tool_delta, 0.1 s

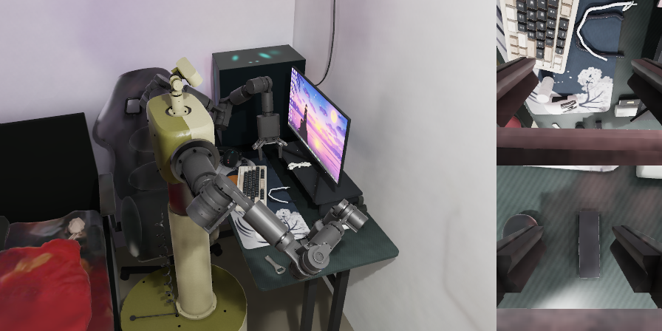R 254 1262 1292, -15 90 40, 93 0 36, 58. L 99 1118 1687, 6 97 -24, 98 -1 21, 76. Camera 1320, 0 56 83, 100 0 0

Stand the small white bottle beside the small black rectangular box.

R548475514501499499502 L501499502500499500502
